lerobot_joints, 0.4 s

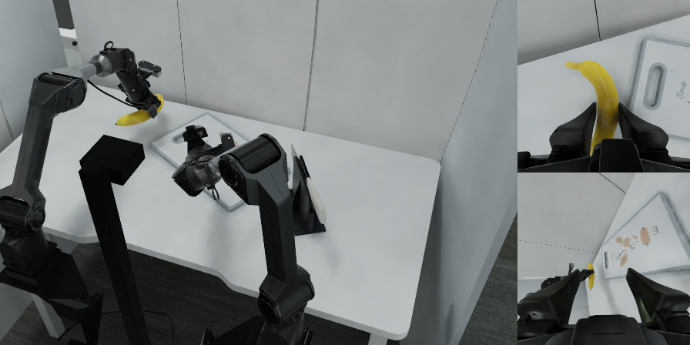R joints 63 104 -51 71 -42 26, 329 13 175, 87 29 -40, -26 -41 -87, 76. L joints 3 134 -111 -7 54 21, 539 299 68, 30 -8 -95, -27 -96 -1, 34. Camera -589 -472 1029, 69 26 -67, 35 -94 0
{"right_j1.pos": 63.0, "right_j2.pos": 103.9, "right_j3.pos": -51.1, "right_j4.pos": 71.3, "right_j5.pos": -42.1, "right_j6.pos": 26.3, "right_grip.pos": 76, "left_j1.pos": 2.8, "left_j2.pos": 133.7, "left_j3.pos": -111.4, "left_j4.pos": -7.3, "left_j5.pos": 54.0, "left_j6.pos": 21.2, "left_grip.pos": 35}

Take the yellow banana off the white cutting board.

{"right_j1.pos": 68.7, "right_j2.pos": 117.3, "right_j3.pos": -64.8, "right_j4.pos": 80.6, "right_j5.pos": -52.9, "right_j6.pos": 29.6, "right_grip.pos": 76, "left_j1.pos": 8.2, "left_j2.pos": 139.7, "left_j3.pos": -115.4, "left_j4.pos": -11.7, "left_j5.pos": 54.1, "left_j6.pos": 32.9, "left_grip.pos": 0}
